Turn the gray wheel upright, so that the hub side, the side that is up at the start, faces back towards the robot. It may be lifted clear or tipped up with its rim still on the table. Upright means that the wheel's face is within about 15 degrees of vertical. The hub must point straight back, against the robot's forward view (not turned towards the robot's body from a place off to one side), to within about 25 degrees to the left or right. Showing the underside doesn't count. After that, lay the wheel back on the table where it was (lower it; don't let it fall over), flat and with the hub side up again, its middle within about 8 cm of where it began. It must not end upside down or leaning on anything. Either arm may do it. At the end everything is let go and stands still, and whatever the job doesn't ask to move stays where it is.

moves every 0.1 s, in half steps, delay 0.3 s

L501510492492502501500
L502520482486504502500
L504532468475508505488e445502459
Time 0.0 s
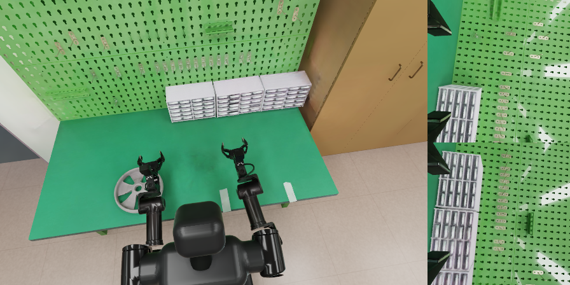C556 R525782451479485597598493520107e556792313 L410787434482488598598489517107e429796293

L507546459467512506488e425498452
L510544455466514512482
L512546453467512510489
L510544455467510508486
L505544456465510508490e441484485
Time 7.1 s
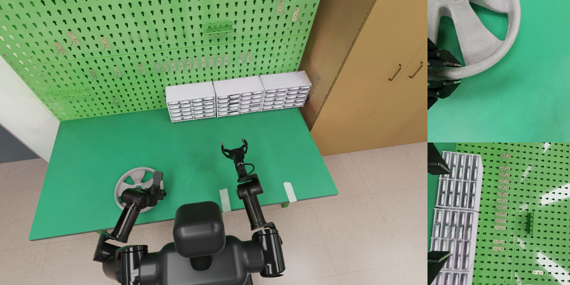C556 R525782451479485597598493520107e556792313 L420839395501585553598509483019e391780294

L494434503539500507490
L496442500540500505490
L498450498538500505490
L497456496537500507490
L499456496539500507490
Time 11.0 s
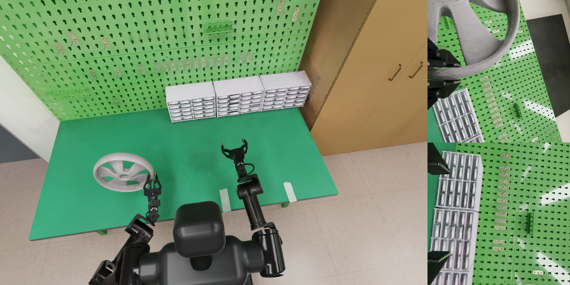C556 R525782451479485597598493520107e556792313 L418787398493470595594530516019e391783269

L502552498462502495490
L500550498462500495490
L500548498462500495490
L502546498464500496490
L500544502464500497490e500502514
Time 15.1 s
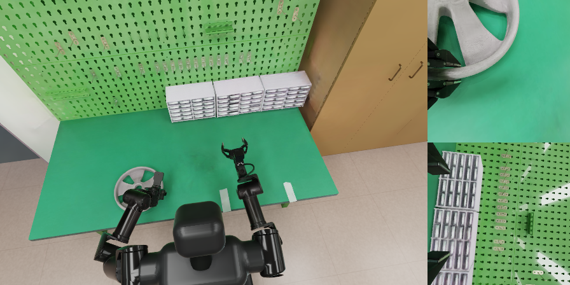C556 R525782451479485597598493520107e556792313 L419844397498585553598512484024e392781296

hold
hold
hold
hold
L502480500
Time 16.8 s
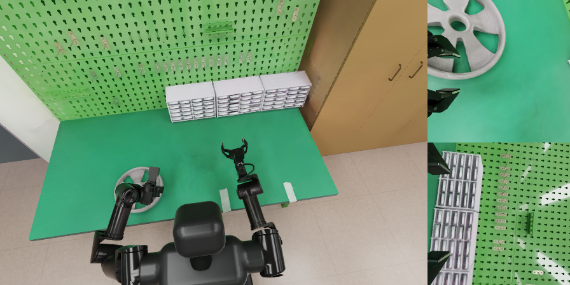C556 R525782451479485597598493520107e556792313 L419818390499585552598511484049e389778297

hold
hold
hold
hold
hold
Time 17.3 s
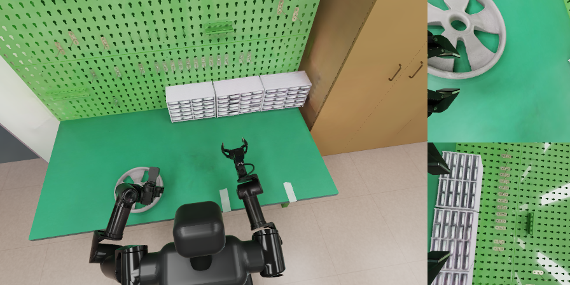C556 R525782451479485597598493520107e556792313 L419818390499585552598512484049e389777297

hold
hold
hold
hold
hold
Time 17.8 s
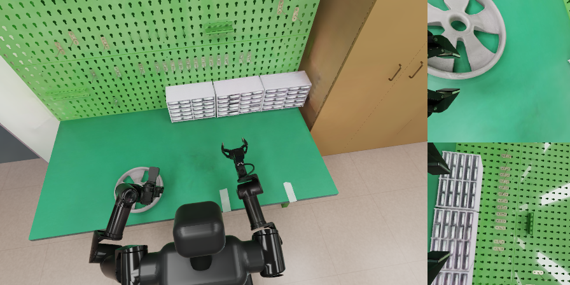C556 R525782451479485597598493520107e556792313 L419818390498585552598512484049e388777297

hold
hold
hold
hold
hold
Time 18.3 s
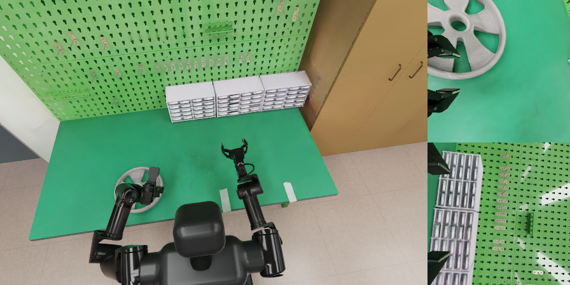C556 R525782451479485597598493520107e556792313 L419818390498585552598512484049e388777297

done
